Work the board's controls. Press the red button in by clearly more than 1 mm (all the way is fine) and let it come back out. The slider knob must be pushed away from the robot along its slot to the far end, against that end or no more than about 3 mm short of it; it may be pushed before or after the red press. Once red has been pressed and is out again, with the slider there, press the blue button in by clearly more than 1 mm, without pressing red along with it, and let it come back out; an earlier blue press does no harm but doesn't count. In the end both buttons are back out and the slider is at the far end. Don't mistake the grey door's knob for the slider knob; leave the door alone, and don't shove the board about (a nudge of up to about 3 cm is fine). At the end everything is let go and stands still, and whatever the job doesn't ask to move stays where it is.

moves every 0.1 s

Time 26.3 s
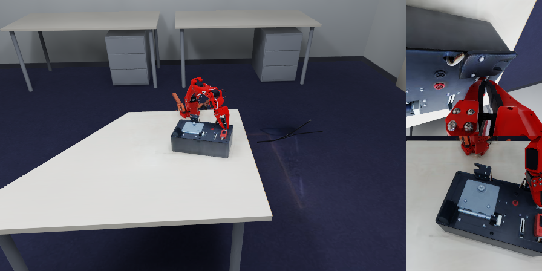C533 R523685538529585456596472509000

R499514508504499502500
R499512507505499503500
R500512507505499503500
R500512507505499503500
R500512507505499503500
R499512508506499503500
R499512508506499503500
R500511507505499503500
R500512507505499503500
R499512507505500503500
R499512507506499503500
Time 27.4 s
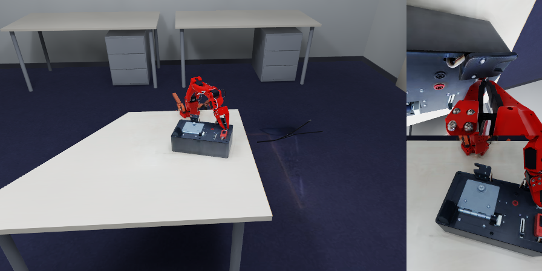C533 R523685538530584455595471510000

R499512507506499503500
R500511507505499503500
R500511507505499503500
R500512507505499503500
R500511506505499503500
R499511506505499503500
R502502504505499503500
R503492501505499503500
R505492505504498502500
R505494510502497501500
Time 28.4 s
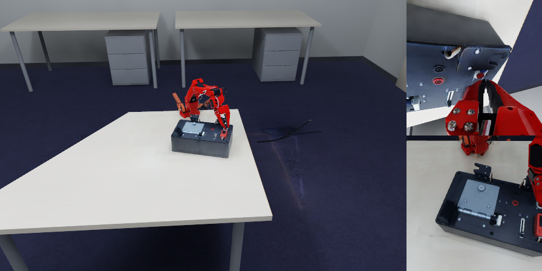C533 R523683538528587458596473509000

R504498513503497501500
R503500513502497501500
R502505510502498501500
R503506505
R502507503
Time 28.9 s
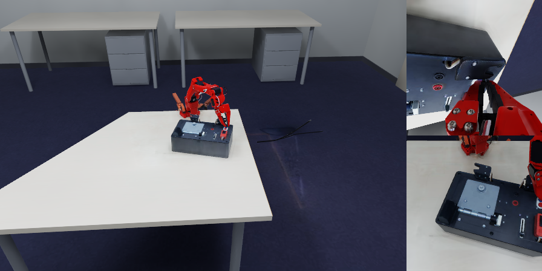C533 R524684542528588461596475511000

R502508504
R500509505
R500512507
R499513507
R498515508503499502500
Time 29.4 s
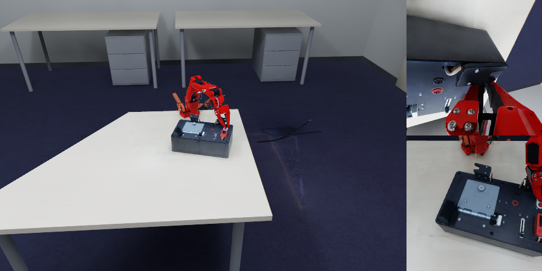C533 R524685542531585457595472513000

R499513508504499503500
R499512507505499503500
R499511507505499503500
R499511507505499503500
R499511507505499503500
R499511507505499503500
R499511507505499503500
R499512507505500503500
R499511507505499503500
R499511507505499504500
R499512507506499503500
R499511507505500503500
R500511507505499503500
R501500504504499503500
R503490500505499503500
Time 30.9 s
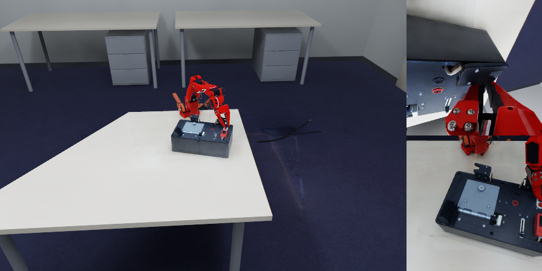C533 R524685542531585457595472513000

R502483501503499502500
R502477504
R500477507499500499500
R499480507497499498500
R499490507
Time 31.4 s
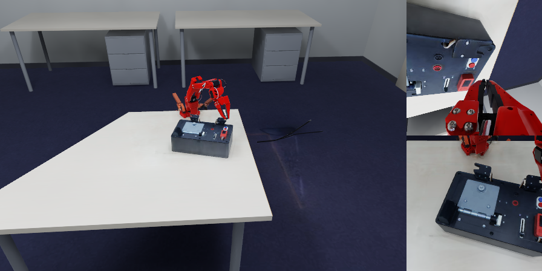C533 R524674543531585456595472513000

R500498505
R501502504
R501503504
R501503504
R501503505
R501503504
R501502504
R501502504
R501503504
R501503505
R502502504
R501502504
R499495507501500500540
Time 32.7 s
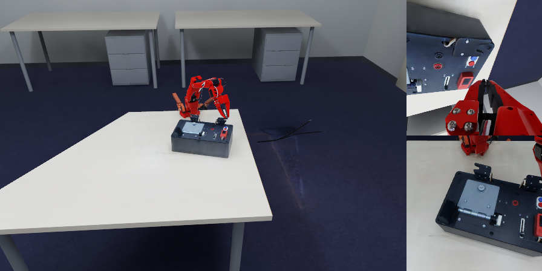C533 R523673543531584456595472513004

R497488510499500499540
R493480517497499498540
R488478523497499498540
R485479528497499497540
R483482530496499497540
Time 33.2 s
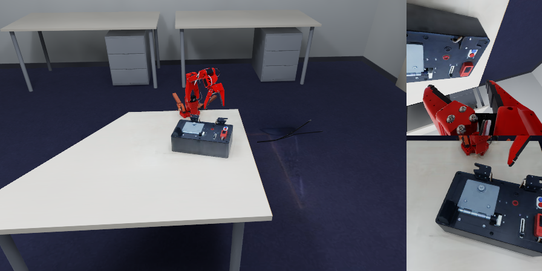C533 R518662552535578449593468516073

R486488525497499498540
R489493519499499499540
R495500512501499500536
R499502506501499500522
R501503503502499501510
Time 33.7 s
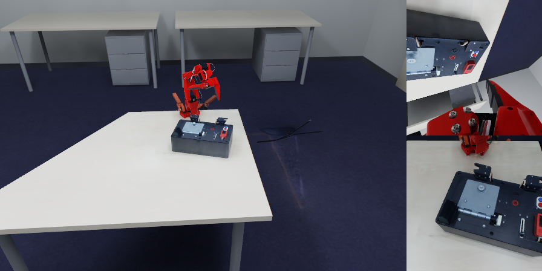C533 R514659558537576447593467517129

R502502503
R501502502
R501502503
R501502503
R501503502
